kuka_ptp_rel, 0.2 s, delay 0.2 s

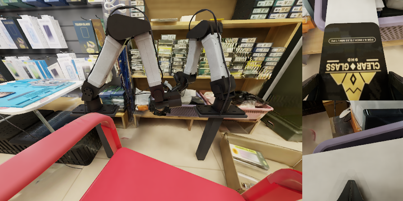R joints 24 123 35 32 -36 -37, 278 -66 306, 17 72 -67, 96 -27 -5, 0. L joints -88 127 52 -5 -48 -76, 136 -31 309, 75 -10 -66, -13 -99 0, 75. Camera -393 12 669, 87 3 -50, 3 -100 -1

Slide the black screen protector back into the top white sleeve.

L: PTP_REL {A1 -0.04, A2 0.50, A3 0.10, A4 0.30, A5 -0.01, A6 -0.04}
L: GRIP(64.6)
